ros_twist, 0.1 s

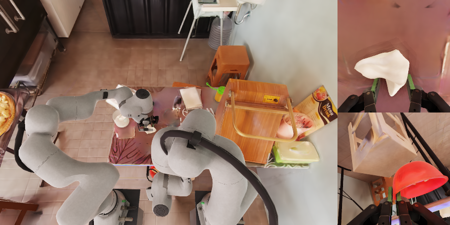R 175 -6 -45, 63 -4 -77, 37 90 25, 5. L 476 115 13, 0 -2 -100, -8 100 -2, 49. Camera -106 -15 1124, 52 0 -85, 2 -100 1

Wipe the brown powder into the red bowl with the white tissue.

right_twist: {linear: {x: -0.119, y: 0.003, z: -0.008}, angular: {x: 0.00, y: 0.00, z: 0.00}}
right_gripper: {position: 0.000}
left_twist: {linear: {x: 0.000, y: 0.000, z: 0.000}, angular: {x: 0.00, y: 0.00, z: 0.00}}
left_gripper: {position: 0.072}
